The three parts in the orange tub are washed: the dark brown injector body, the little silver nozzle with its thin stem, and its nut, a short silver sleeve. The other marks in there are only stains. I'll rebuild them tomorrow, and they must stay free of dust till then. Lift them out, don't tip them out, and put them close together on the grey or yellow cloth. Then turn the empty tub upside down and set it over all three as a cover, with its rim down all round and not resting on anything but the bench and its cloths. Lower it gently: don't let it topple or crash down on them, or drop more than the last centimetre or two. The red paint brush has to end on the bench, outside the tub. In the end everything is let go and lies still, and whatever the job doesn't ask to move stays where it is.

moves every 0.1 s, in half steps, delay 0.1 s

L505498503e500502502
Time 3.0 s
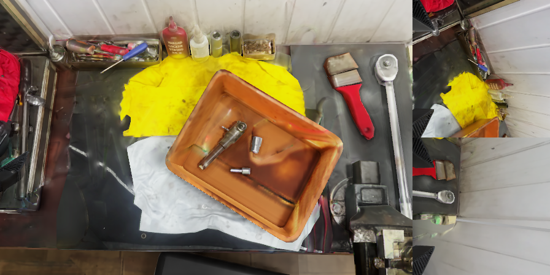C573 R605664310497555583600498504103e577659191 L403668300546558567583500444103e414650185

L519494515504506501500e498506511
L540488532508514501500e496510523
L559480547512522502500e492516538
L579472558517528503500e492520550
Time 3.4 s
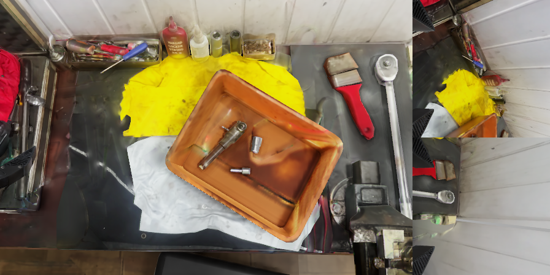C573 R605664310497555583600498504103e577659191 L408667304549556566579502439103e414651189

L598464567521532505500e492522560
L615454570523538506500e491522570
L631446567528544508500e489520581
L642436563530548511500e488518589
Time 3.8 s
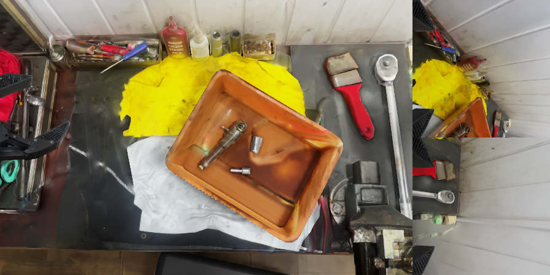C573 R605664310497555583600498504103e577659191 L429660317563549560562515423103e412655201

L651434552533550515500e490512597
L657428541537552518500e490506601
L658432524538554520500e491498605
L656436509539556526500e490490609
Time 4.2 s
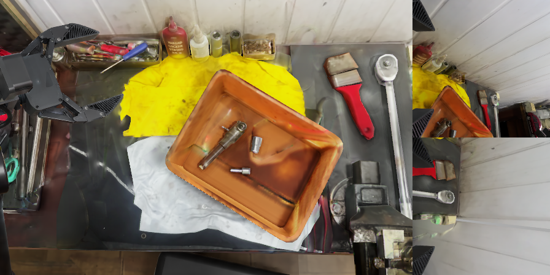C573 R605664310497555583600498504103e577659191 L455649325575545548534537413103e410657216

L649444495539556530500e488482611
L639454481542556534500e487472608
L625472471543554537500e487464604
L606490464543552541500e488458597
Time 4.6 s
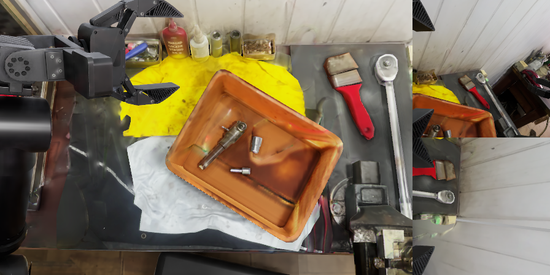C573 R605664310497555583600498504103e577659191 L489638323581552528484565426103e408653239

L585506462542550544500e487450591
L563520465540548546500e486444585
L540534471538544548500e485440578
L516544477536540549500e483436568
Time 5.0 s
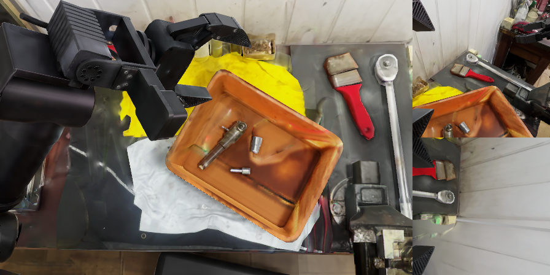C573 R605664310497555583600498504103e577659191 L505642315569570519441570460103e405644256

L496552487535538549500e479436558
L477556496533534549500e480436550
L460554505530528548500e479438542
L447552511526526546500e479440532
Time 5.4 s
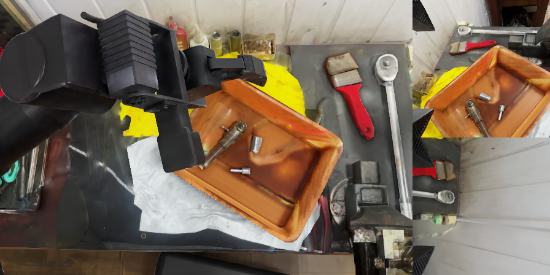C573 R605664310497555583600498504103e577659191 L505652312550584521416553491103e402633267

L438548518523522543500e480444526
L433542523521518539500e479448520
L431536522518514536500e480452513
L435528521515512532500e484458511
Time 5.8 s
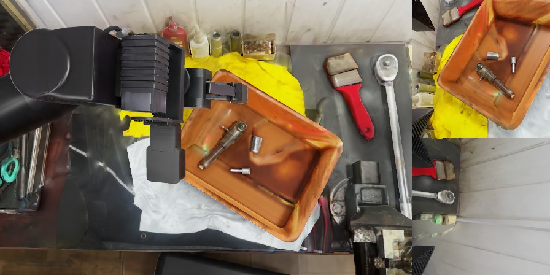C573 R605664310497555583600498504103e577659191 L492664314525592530404522514103e398622272

L440522520511510529500e487466508
L450516518508506523500e491474506
L462510514507504515500e490480502
L477504508506502509500e492488499
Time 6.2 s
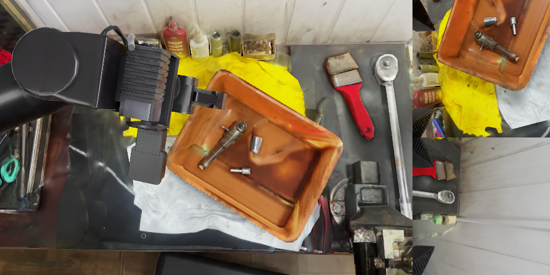C573 R605664310497555583600498504103e577659191 L481668317511593535402503522103e395615274

L489500506e496494501
hold
hold
hold
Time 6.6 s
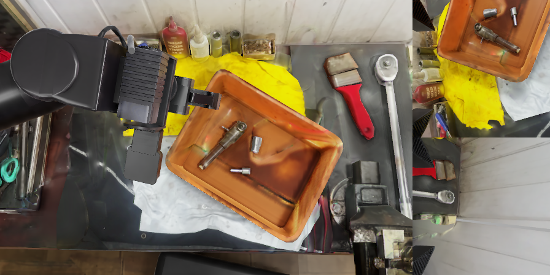C573 R605664310497555583600498504103e577659191 L479669318508593536403500522103e394614274

hold
L512508496498500498500e507502505
L542528487496498499500e527514518
L583552474493498497500e558526533
L614570455493500497500e582532541
L628576442e598532542
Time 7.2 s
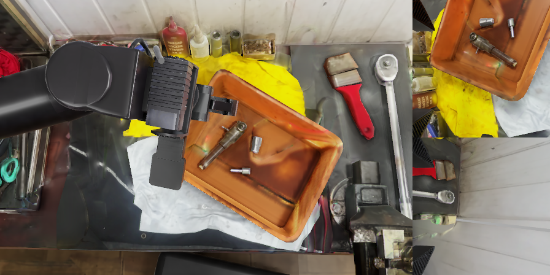C573 R605664310497555583600498504103e577659191 L489676315508594534402502519103e402617278

L625572433500506502500e606526541
L609562435502508502500e601518534
L584546445504506501500e583510523
L551528467504504501500e555506513
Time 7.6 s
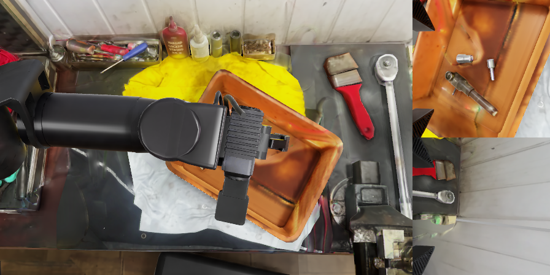C573 R605664310497555583600498504103e577659191 L511690304509593535402501521103e419622284

L524510484e525502506
L506502499
hold
hold
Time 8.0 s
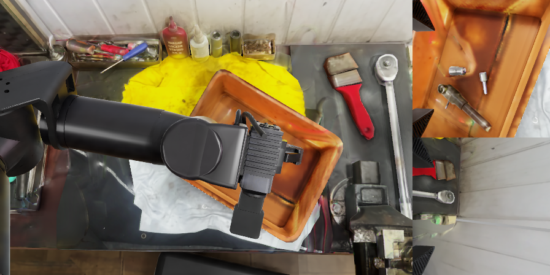C573 R605664310497555583600498504103e577659191 L516692300509593536403500523103e425623286

hold
L503512504500502500478
L501522506500502500478
L499526506500502500482
L501528504500502500470
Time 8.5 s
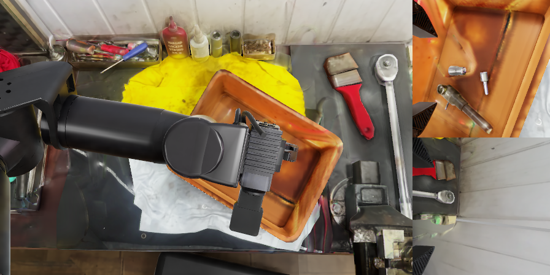C573 R605664310497555583600498504103e577659191 L516694302509593536403500523087e425623286

L499530504500502500477
L500530502498502500483
L498530502498502502471
L501530504500502500476
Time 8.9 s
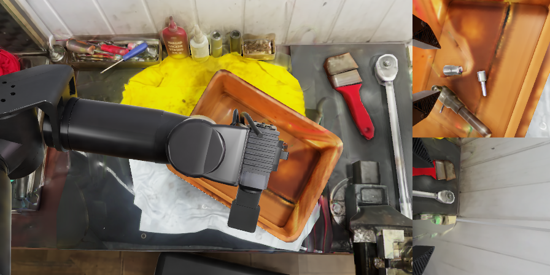C573 R605664310497555583600498504103e577659191 L516700303509593537403500524059e425624285

L500532502500502500483
L498524500498502500494
L500524498498502500495
L500528498
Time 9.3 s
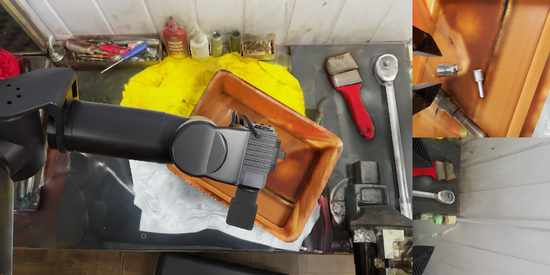C573 R605664310497555583600498504103e577659191 L516705305510593537403500525039e426625285

L499534494
L501532494
L501526496
L501520496
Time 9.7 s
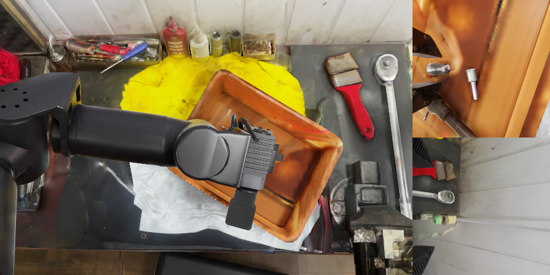C573 R605664310497555583600498504103e577659191 L516710305510593537403500526036e427627284

L501510496498500500472
L501504496498500500472
L502502498500500500479
L502502498500500500490
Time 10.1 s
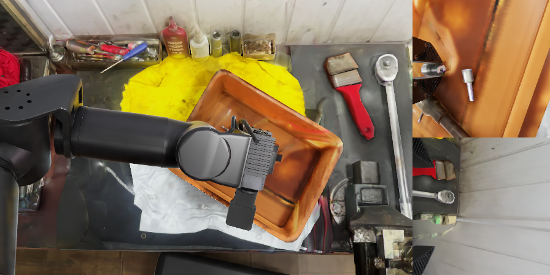C573 R605664310497555583600498504103e577659191 L516712305510593536403500526019e427628284

L501502496500500500490
L502502498500500500490
L500476498
L500452498
L490420500
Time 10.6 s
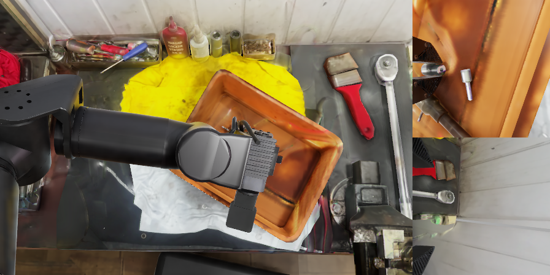C573 R605664310497555583600498504103e577659191 L515710303509593535403500526019e426627284

L477404496
L462406488
L451410484
L453426486e447456501
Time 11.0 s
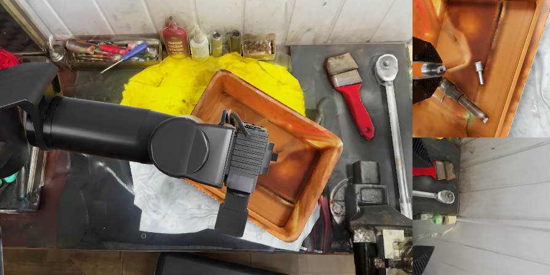C573 R605664310497555583600498504103e577659191 L511695301509593535403500526019e421622285

L462438490e458458501
L477466498
L490486504
L497496505
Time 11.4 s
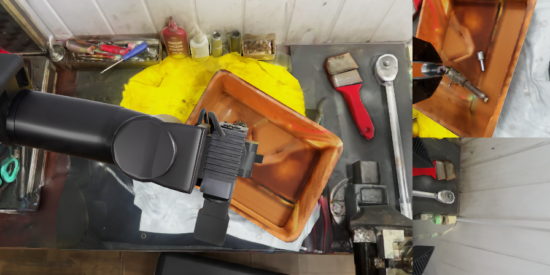C573 R605664310497555583600498504103e577659191 L504684298510593536403500526019e413615285

L498496502
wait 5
L490504500e489498496
L463512496e463496484
L429524486502502500490e431494465
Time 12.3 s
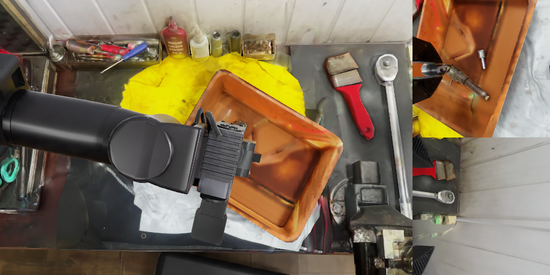C573 R605664310497555583600498504103e577659191 L502684298510592537403500526019e410615283

L397534468e406488445
L380536449498502502490e392480427
L378528437496502503490e392472414
L387520430494502503490e404464411
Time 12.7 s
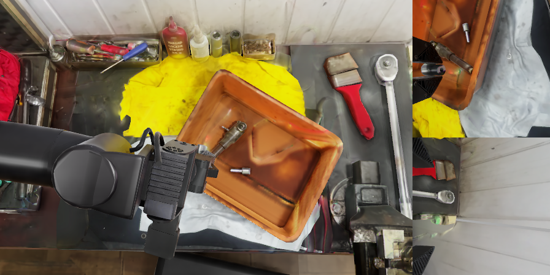C573 R605664310497555583600498504103e577659191 L483688292512592538404500528019e392611273

L405512431e421462414
L429504439496502501490e441466429
L456502457e466476453
L481502481e487490480
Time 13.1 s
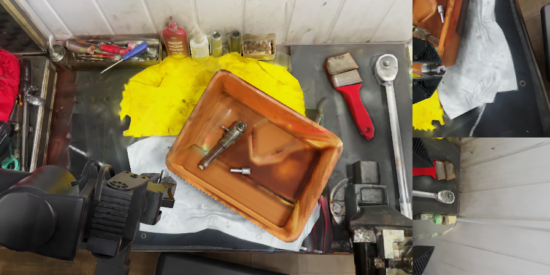C573 R605664310497555583600498504103e577659191 L467690280512592537404501530019e378605258

L497502492
L499502496
hold
hold
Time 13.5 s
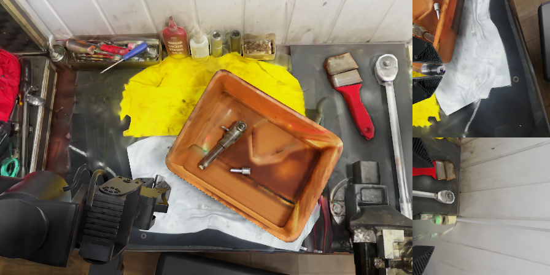C573 R605664310497555583600498504103e577659191 L465690279511593536404500529019e376604256

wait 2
L502512498
L502524500
L499534496
L497534496
L499524494
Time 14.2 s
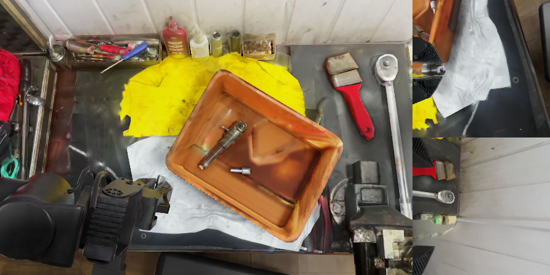C573 R605664310497555583600498504103e577659191 L465694279512592537405501530019e377605256

L499524496
L500528498
L497534496
L499534496
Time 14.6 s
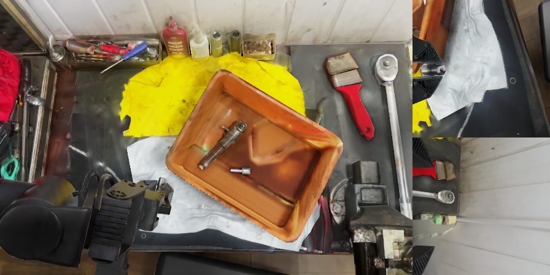C573 R605664310497555583600498504103e577659191 L465699279512592536405501530019e378607257

L499534494
L499534496
L499532496
L499532496
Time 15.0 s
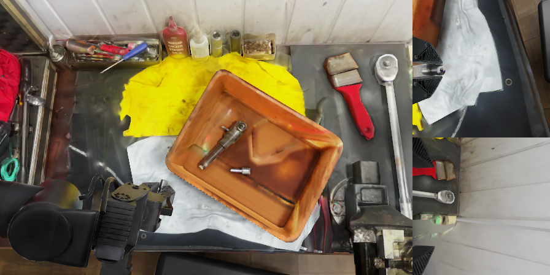C573 R605664310497555583600498504103e577659191 L465704279512592536405501530019e379609257

L499532496
L499534494
L499532496
L499528494
